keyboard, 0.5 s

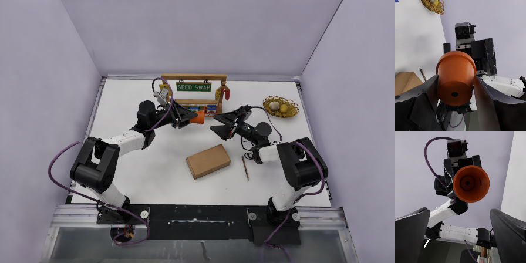R 81 755 475, -85 -11 52, -11 99 3, 83. L -12 758 503, 89 9 46, 18 -97 -17, 49. Camera 974, 1 87 50, 100 -1 0

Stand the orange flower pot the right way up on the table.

R> w1 L> d1 r1 x15
